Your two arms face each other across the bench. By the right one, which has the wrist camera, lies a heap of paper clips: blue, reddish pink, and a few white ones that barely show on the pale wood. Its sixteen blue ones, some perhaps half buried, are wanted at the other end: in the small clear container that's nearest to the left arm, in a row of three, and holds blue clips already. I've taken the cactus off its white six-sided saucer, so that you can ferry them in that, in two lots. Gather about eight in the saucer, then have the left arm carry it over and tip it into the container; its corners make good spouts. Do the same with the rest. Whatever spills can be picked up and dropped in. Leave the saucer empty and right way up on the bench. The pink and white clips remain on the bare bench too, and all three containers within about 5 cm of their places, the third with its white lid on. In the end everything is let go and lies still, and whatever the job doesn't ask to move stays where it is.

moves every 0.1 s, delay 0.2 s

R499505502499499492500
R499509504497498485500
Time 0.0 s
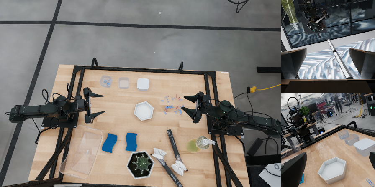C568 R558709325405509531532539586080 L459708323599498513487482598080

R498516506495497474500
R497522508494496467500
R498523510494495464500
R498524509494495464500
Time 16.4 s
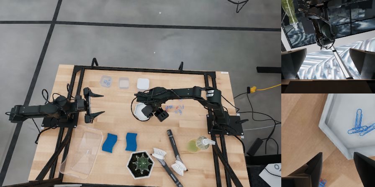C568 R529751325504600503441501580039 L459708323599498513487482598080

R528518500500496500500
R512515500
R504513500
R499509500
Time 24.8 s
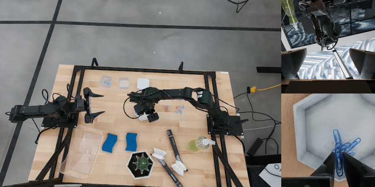C568 R517753326505600501467500594014 L459708323599498513487482598080

R563502525500504500500
R563503526500504500500
R563504525500503500500
R564505525500503500500
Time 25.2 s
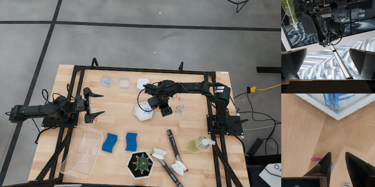C568 R538750334505600501472501596018 L459708323599498513487482598080

R561510524501503500500
R559514523501503500500
R541514516500503500500
R525513510
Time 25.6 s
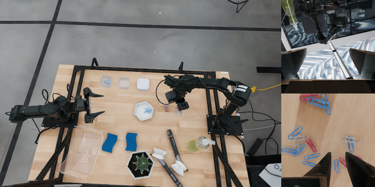C568 R566753345505600501477500597018 L459708323599498513487482598080

R510507503
R504502500
R499500499
hold
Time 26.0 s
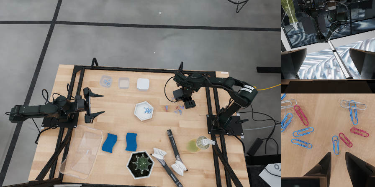C568 R573756347504600501478500598018 L459708323599498513487482598080

hold
R500508500
R500516500
R500514500
R500509501
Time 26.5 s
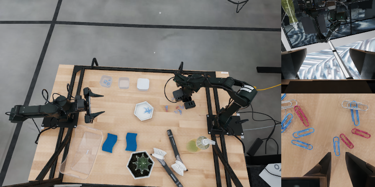C568 R573759347504600501478500598018 L459708323599498513487482598080

R500504500
R500502499
R500500500
hold
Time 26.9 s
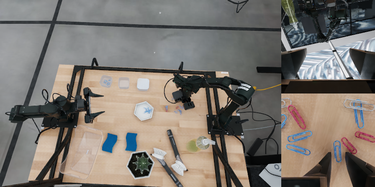C568 R573761347504600501478500598018 L459708323599498513487482598080

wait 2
R500500499500500499483
R500500499500500499483
R500500500500500500494
R500500500500500500494
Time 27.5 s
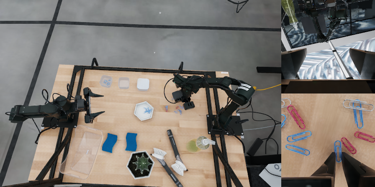C568 R573761347504600501478500598008 L459708323599498513487482598080

R500500500500500500494
R499486499
R498473498
R477469493500502500494
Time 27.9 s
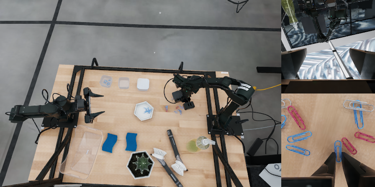C568 R573760347504600501478500598008 L459708323599498513487482598080

R457473487500504500494
R443483483500505501494
R440492481500506501494
R438497481500507501494
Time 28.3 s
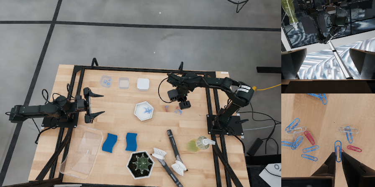C568 R559749343506600500482501598008 L459708323599498513487482598080

R438497481500507501494
R439497481500507500494
R439497481500506500494
R442504482500506500494
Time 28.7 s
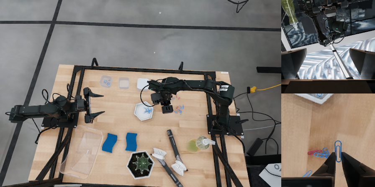C568 R533749336505600500491500600008 L459708323599498513487482598080

R445512483500506501494
R461516489500505501494
R477515494
R490508498
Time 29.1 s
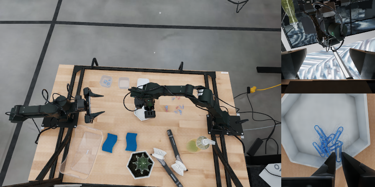C568 R513754329506600500499500600008 L459708323599498513487482598080

R496502499
hold
hold
hold
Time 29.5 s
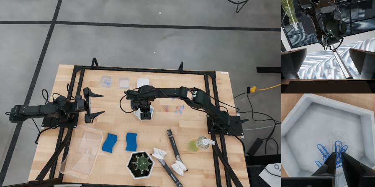C568 R511756329506600500499500600007 L459708323599498513487482598080

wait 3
R507489502500500500540 L512506501502504505480
R513479502500500500540 L525512503504509510480
R531475504500500500540 L537517502505514514488
R525487503500500500525 L529514501504511511500
R531488504500500500511 L535519501505513513500
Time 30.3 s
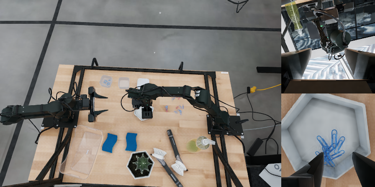C568 R514751329505600500500500600042 L466712323600508505497478598061

R544485505 L545530497505517519500
R556484508 L552534492507521521500
R556487508 L550538487506521523500
R555486507 L547541485506520523500
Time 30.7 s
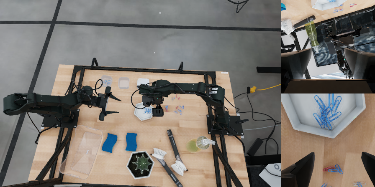C568 R530744331505600500500500600060 L482724321594531486523474594060

R555488507 L545539486506520522500
R554491507 L544538488507520521500
R540495505 L533527492505515515500
R526498503 L521518495503509510500
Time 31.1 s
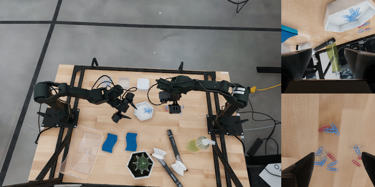C568 R552738334505600500500500600060 L500742314572561466556479580060

R511500501 L509508499501503505500
R504501500 L503502500
hold
hold
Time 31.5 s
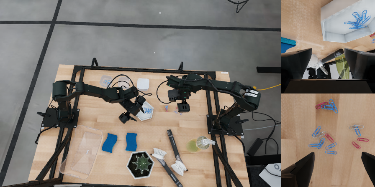C568 R561737335505600500500500600060 L506749312559570461567483572060

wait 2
L499508501500500500465
L497515502500500501465
L496523501499500501478
L497524501
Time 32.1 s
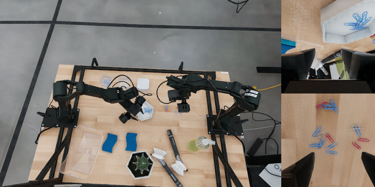C568 R561737335505600500500500600060 L506752313559571462567484572029

L499518500
L500511499
L500504500
hold
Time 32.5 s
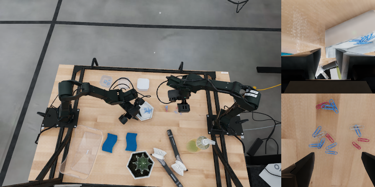C568 R561737335505600500500500600060 L505759313559571461567484573026

hold
hold
L500500499500500501474
L500500499500500501474
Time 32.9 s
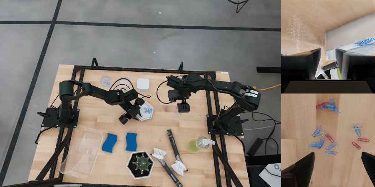C568 R561737335505600500500500600060 L505759313559571461567484573026

L500500500500500500486
hold
hold
hold
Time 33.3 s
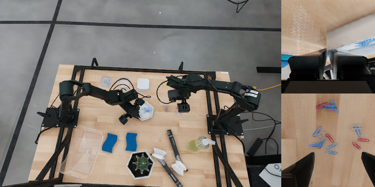C568 R561737335505600500500500600060 L505759313559571461567484573003

L496486503
L493472506
L480461519502506501497
L468456529503511502497
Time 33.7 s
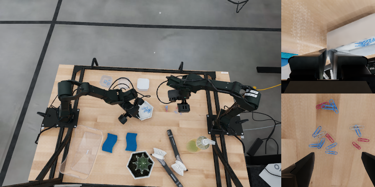C568 R561737335505600500500500600060 L504756314558571461567485573003

L457466539507512505497
L454477542509512507497
L453485543513512510497
L453487543515512511497
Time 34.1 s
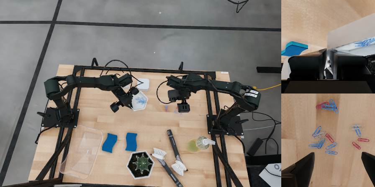C568 R561737335505600500500500600060 L491742326549577458577485562003

L454489542517512511497
L454489543517511511497
L455491543519511511497
L455493542521511511497
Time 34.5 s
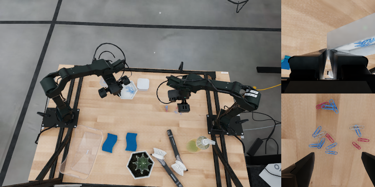C568 R561737335505600500500500600060 L471738344530590469588485545003

L456494542522511510497
L456494542522511509497
L455498543522509508497
L456500543522507508497
